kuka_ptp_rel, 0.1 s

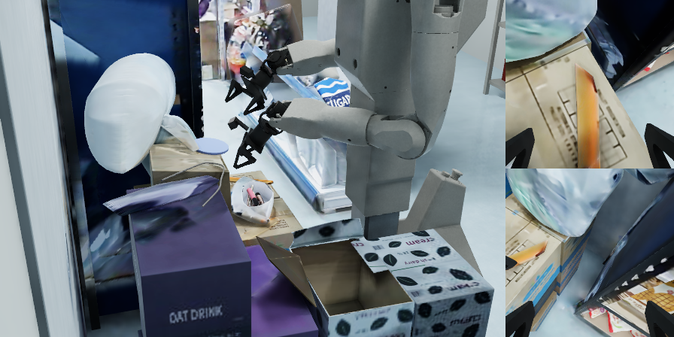R joints 38 -18 -15 119 6 -18 32, 379 -329 194, 77 29 -56, 47 -85 22, 89. L joints 2 9 -53 -91 34 42 -35, 419 -154 79, 54 -28 -79, -45 -89 1, 89. Camera 910 1718 998, -25 -86 -44, -96 28 0

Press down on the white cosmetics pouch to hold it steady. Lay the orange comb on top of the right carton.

R: PTP_REL {A1 -0.03, A2 0.10, A3 -0.02, A4 0.00, A5 0.03, A6 0.01, A7 0.04}
R: GRIP(90.0)
L: PTP_REL {A1 -0.15, A2 0.28, A3 0.02, A4 -0.84, A5 0.21, A6 0.41, A7 -0.53}
L: GRIP(89.7)
